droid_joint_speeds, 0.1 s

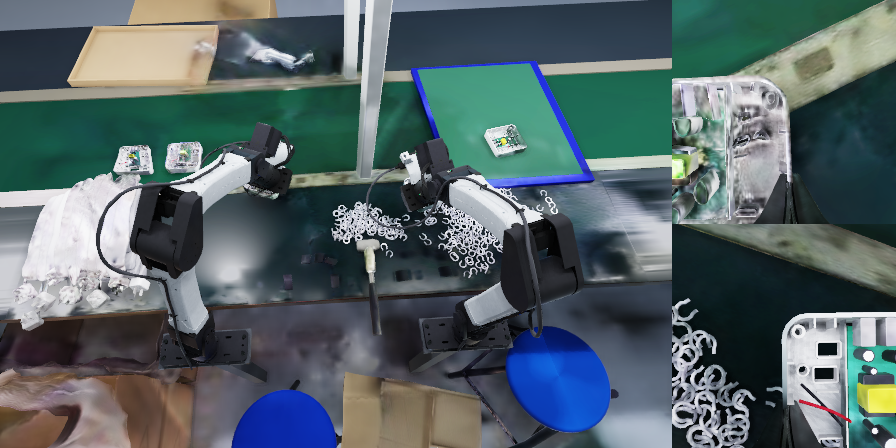R joints 14 86 54 -31 -1 -5, 340 -218 104, 44 13 -89, 34 -94 3, 2. L joints -23 110 78 -33 0 0, 415 131 82, 38 -17 -91, -40 -92 0, 2. Camera -162 0 928, 46 -2 -89, -6 -100 -1

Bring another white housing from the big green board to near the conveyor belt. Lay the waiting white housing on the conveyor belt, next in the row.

[1.08, 0.29, 0.26, -0.17, 0.48, 1.00, 1.00, 0.21, 0.33, 0.44, -0.12, -0.02, -0.05, 1.00]
